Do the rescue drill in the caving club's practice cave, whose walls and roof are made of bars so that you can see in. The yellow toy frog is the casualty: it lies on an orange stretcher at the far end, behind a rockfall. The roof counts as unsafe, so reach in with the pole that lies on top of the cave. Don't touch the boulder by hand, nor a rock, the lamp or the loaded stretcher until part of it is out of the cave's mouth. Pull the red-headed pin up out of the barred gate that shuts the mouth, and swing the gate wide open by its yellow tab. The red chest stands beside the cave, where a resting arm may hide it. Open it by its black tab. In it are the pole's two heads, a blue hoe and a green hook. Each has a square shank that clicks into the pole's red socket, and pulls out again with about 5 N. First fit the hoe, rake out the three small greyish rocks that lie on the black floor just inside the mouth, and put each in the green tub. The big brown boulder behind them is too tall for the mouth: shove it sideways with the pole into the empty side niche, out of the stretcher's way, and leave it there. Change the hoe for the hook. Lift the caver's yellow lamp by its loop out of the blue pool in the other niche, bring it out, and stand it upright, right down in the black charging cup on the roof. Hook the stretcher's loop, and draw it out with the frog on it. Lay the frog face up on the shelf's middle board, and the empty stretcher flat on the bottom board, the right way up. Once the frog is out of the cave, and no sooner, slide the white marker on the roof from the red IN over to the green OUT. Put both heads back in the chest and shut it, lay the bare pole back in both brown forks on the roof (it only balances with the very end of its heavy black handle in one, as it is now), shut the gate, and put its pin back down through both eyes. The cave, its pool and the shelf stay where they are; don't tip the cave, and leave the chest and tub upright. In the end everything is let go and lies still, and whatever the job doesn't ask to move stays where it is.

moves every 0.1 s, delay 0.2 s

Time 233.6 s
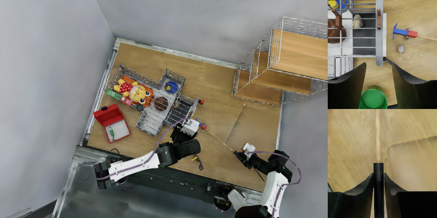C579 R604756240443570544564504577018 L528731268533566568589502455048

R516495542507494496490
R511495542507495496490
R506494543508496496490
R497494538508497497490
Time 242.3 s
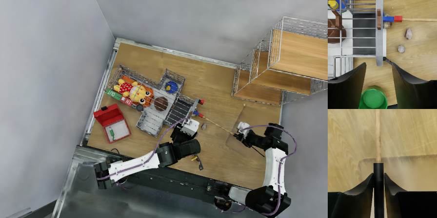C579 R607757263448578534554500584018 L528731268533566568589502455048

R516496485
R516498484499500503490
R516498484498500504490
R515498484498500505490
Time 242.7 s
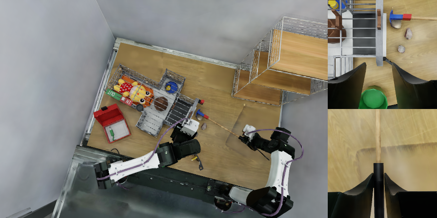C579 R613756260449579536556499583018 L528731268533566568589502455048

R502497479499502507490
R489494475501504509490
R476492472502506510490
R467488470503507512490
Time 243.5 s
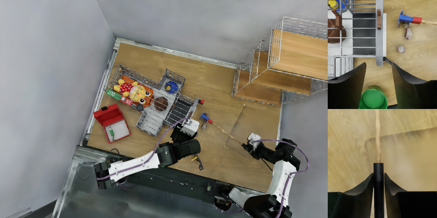C579 R615754248451577541563499578018 L528731268533566568589502455048

R480441500513517504490
R487441512513516502490
R494449527509515503490
R500456539507514502490
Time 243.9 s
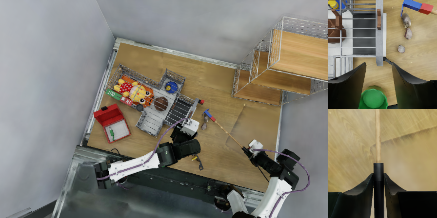C579 R610743244459573554572489569018 L528731268533566568589502455048

R504462547504514502490
R508466552502515502490
R510465558501516502490
R510464560501516501490
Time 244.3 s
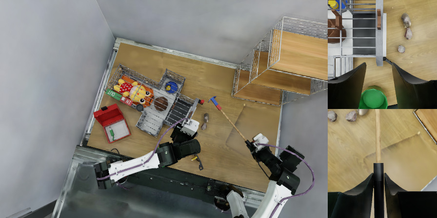C579 R609727254467569565580484558018 L528731268533566568589502455048

R508463559502514501490
R506464556502512500490
R505473543502510501490
R503483530501507501490
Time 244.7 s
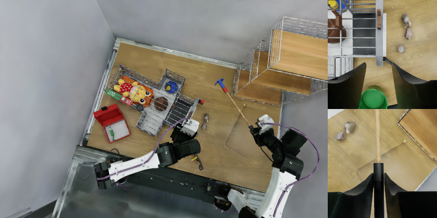C579 R610718272474570567586485549018 L528731268533566568589502455048

R501491517500505501490
R500493513500503501490
R499493512
R498493511
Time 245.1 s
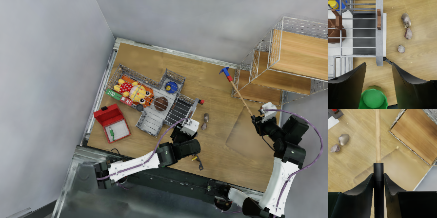C579 R611714281478570568589486544018 L528731268533566568589502455048

R498493511
R498493511
R499493508
R499494506
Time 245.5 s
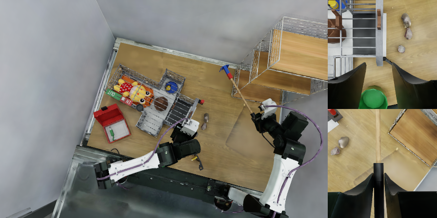C579 R611713284478570568589487543018 L528731268533566568589502455048

R500495503
R500494503
R500494503
R500494503
R500494503
R500495503
R500495503
R499497503
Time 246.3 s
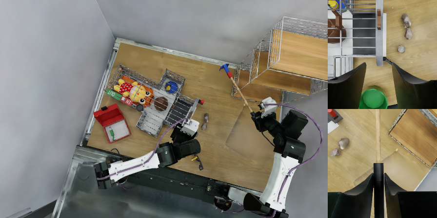C579 R611712285478570568590487542018 L528731268533566568589502455048

R499497503
R499497503
R500497503
R500498502
R500498502
R500499502
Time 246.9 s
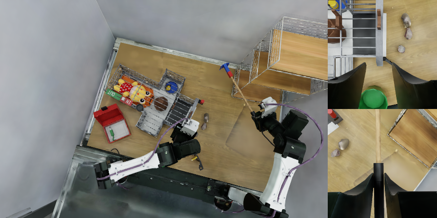C579 R611712285478570568590486542018 L528731268533566568589502455048

R500499502
R500499502
R500499502
R500499502
R500499502
R500499502
R500499502
R500499502
R500499502
R501499502
R501499502
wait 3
L508505498501492499500
L516510497503484499500
L529515497504482499507
L536517499505482499507
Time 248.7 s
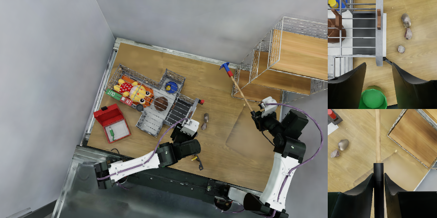C579 R611712286478570569590486542018 L529731268531566569590502457048

L536516503506482498505
L523507506506485497500
L522506513505488497500
L520507520504491498500
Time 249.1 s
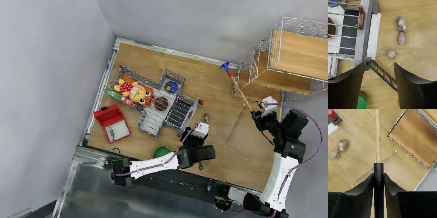C579 R611712286478569569590486542018 L540738266523565573594503467054

L528509527504492499500
L522510523504493500500
L520514529504493501500
L518513532504493501500
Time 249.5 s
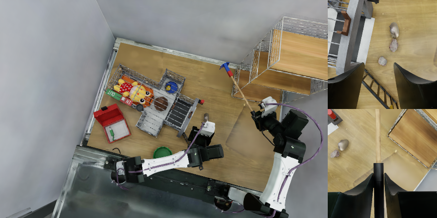C579 R611712286478569569590486542018 L550742269519562576597502475054

L522511537504493499500
L522516541504493501500
L521520541503493502500
L519517536503494503500
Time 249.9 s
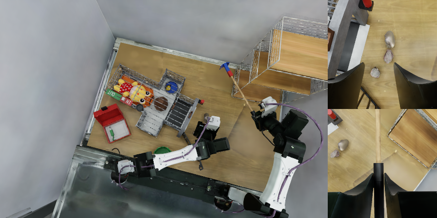C579 R611712286478569569590486542018 L558748277515562577598502480054

L515516531503495503500
L509513525503496503500
L506510521503496502500
L505508519504496502500
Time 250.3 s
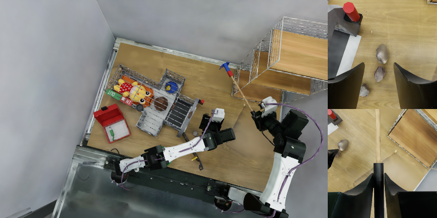C579 R611712286478569569590486542018 L566754286512561578599501484054

L502506517503497502500
L498507513503497503500
L495508509502498503500
L495508508502498502500
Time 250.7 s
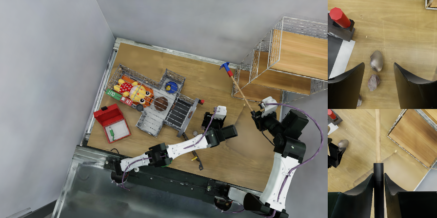C579 R611712286478569569590486542018 L570757290511560579599500486054

L496509507502498502500
L496512507502498502500
L496514506502498502500
L495514506502498503500
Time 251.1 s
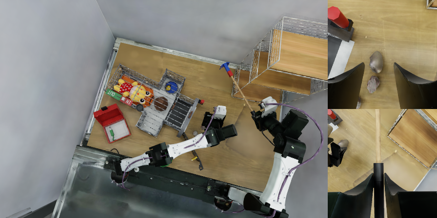C579 R611712286478569569590486542018 L570759291511560579599499486054

L495511506502498503500
L495507507502498502500
L495507506502498502500
L494507506502498503500
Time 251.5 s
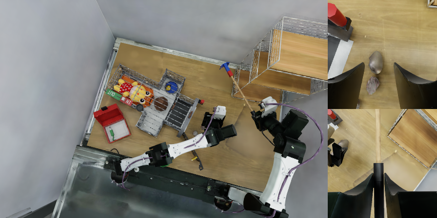C579 R611712286478569569590486542018 L570760291511560579599499486054

L494507506502498503500
L494506506502498503500
L494506506502498503500
L494506506502498503500
L494506506502498503500
L494506506502498503500
L494506506502498503500
L495507505501499503500
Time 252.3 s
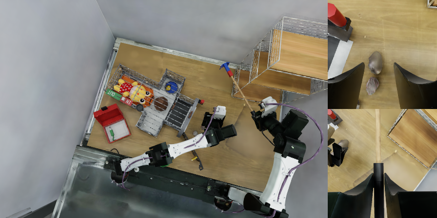C579 R611712286478569569590486542018 L570760291511560580599499487054

L496505503
L498503501
L499502501
L499502500
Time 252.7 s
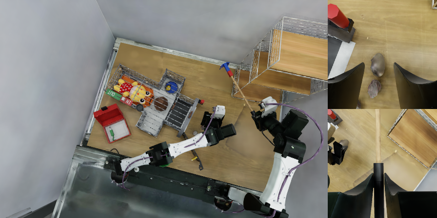C579 R611712286478569569590486542018 L569762292509559580599501488054

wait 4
L501503501501500499500
L503505502501500497500
L502510503501500497500
L502509503501500496500
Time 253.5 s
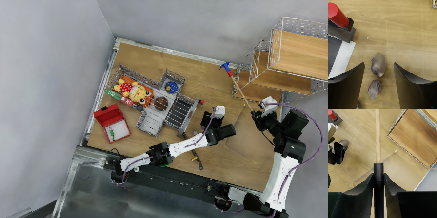C579 R611712286478569569590486542018 L569762292509559580599502488054

L502507503501500496500
L502505503501500496500
L504502502501500496500
L505502502501500496500
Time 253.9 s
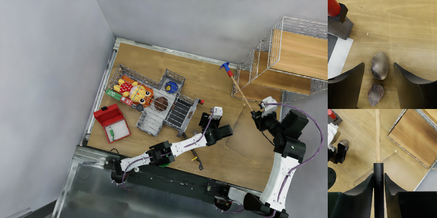C579 R611712286478569569590486542018 L568771292508559580599504488054

L504504501501500497500
L502508501
L500508500
L500504500500500499500
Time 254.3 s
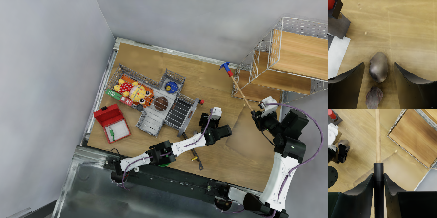C579 R611712286478569569590486542018 L568773292509559581599502488054

L501499501500500499460
L502497501500500499460
L502497501500500499460
L501497500500500499471
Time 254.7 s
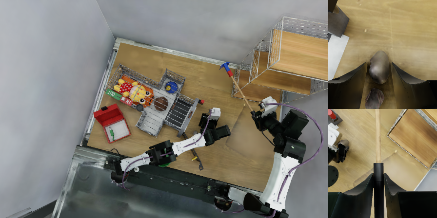C579 R611712286478569569590486542018 L568776292508559581599502488045

L501497500500500499471
L501497500500500499471
L497489499499500502490
L493481497498500504490
L491468497498500505490
L491454497498500505490
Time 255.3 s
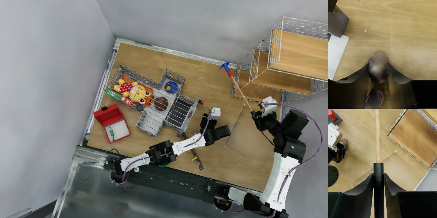C579 R611712286478569569590486542018 L567776292508559581599503488029

L495443498
L495438498499500501490
L496438497499500500490
L496438497499500498490
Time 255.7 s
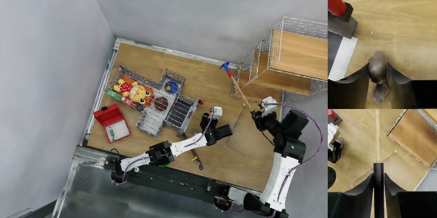C579 R611712286478569569590486542018 L566770292505560579599508488029

L493443488498499496490
L488455479496499495490
L478471468494499496490
L474472461493499494490
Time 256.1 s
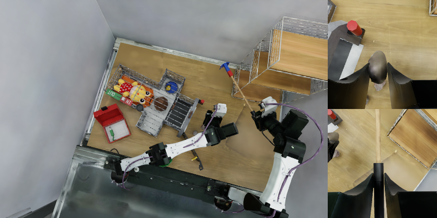C579 R611712286478569569590486542018 L566752292507560580599505488029

L471466454493500492490
L476461454494500489490
L475467456493500490490
L484475468494499491490
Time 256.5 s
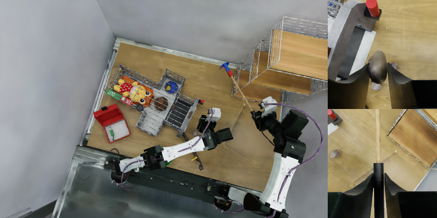C579 R611712286478569569590486542018 L556751283502564577599510489029

L481482468493499493490
L478485466493499495490
L469486459491499497490
L477480465493500495490
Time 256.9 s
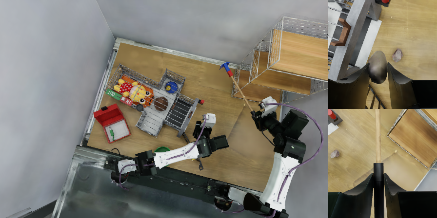C579 R611712286478569569590486542018 L550748275503567574599506490029

L477478465493500494490
L473481464492499494490
L469487461491499496490
L466489458490499496490
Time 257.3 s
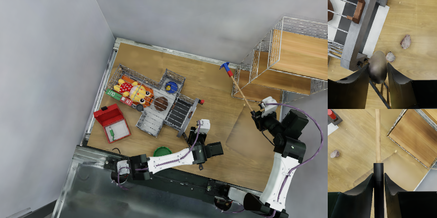C579 R611712286478569569590486542018 L543747267503570571599506489029

L466491457490499495490
L468493462491499495490
L467497463490499496490
L466500464490499496490
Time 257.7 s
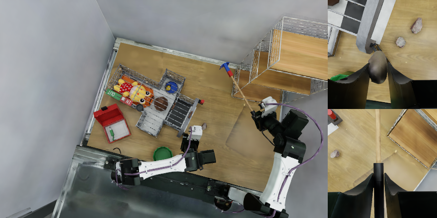C579 R611712286478569569590486542018 L533746257503574567599505489029

L469502467490499497490
L468503467490499497490
L468504467490499496490
L469505470490498497490
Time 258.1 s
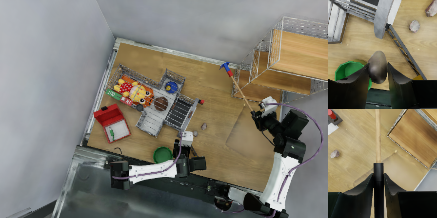C579 R611712286478569569590486542018 L524748250503578563599505489029

L468506469490498497490
L472504471490498497490
L471506471490499498490
L478503476492499498490
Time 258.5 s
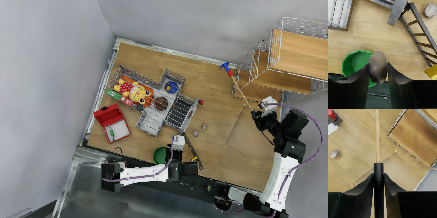C579 R611712286478569569590486542018 L514752242503581558599504489029

L481502479493499498490
L483502482494499499490
L483503483494499499490
L485501484494499499490
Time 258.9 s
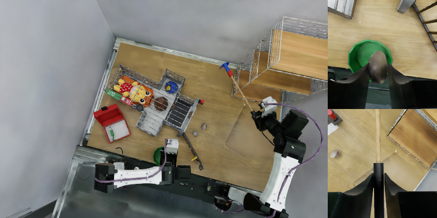C579 R611712286478569569590486542018 L508754238504584555599503488029

L487499485494499499490
L488499486495500499490
L488499486495500499490
L488500486495500499490
